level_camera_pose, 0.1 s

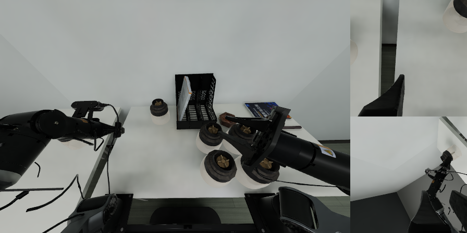R 116 190 141, -85 0 52, -30 82 -49, 36. L -284 326 233, -6 85 53, 100 4 5, 99. Camera 539, -2 73 68, 100 3 0
R529548285415500552470582451036 L429581308494585553600504505099

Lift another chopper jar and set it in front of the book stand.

R530548286416500554454552428037 L407582313476582552595510528100
